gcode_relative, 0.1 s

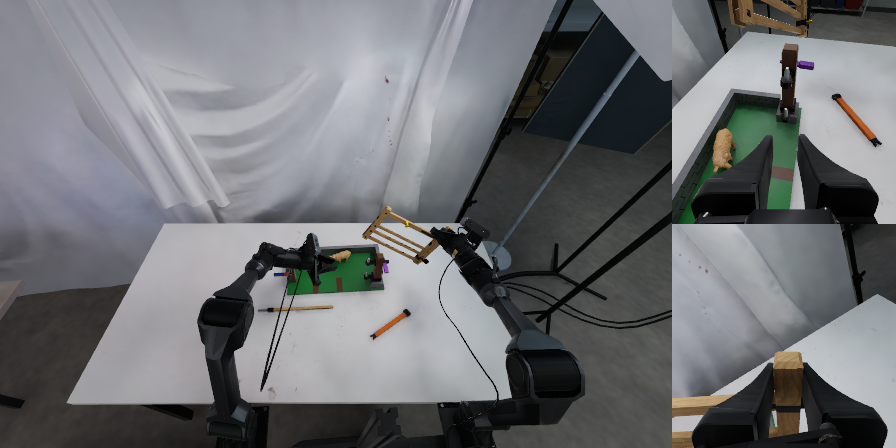R 466 -309 274, 90 -4 -43, -27 -83 -48, 22. L 424 58 176, 18 -85 -49, -98 -20 -1, 22. Camera -99 50 967, 66 -1 -75, -2 -100 -1

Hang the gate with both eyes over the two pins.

T1 G91 G1 X-3.4 Y12.6 Z3.6 A0.0 B-1.4 C2.6 S0.0
T2 G91 G1 X0.0 Y0.0 Z0.0 A0.0 B0.0 C0.0 S21.8
